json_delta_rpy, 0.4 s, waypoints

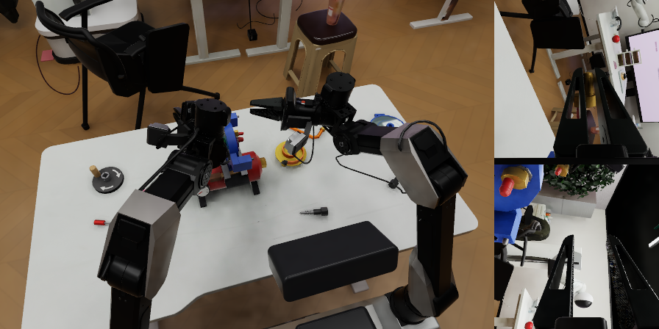R 452 -54 270, 36 93 3, -17 4 98, 26. L 506 121 248, 92 32 -23, 33 -31 89, 8. Camera -51 109 805, 55 -16 -82, -27 -96 0

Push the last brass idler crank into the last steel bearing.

{"right": {"position": {"x": -8.5, "y": 4.7, "z": 4.1}, "rotation": {"roll": -0.1, "pitch": -6.6, "yaw": 2.4}}, "left": {"position": {"x": -21.4, "y": -39.2, "z": 25.2}, "rotation": {"roll": -5.8, "pitch": -5.9, "yaw": -1.6}, "grip": 0.00}}
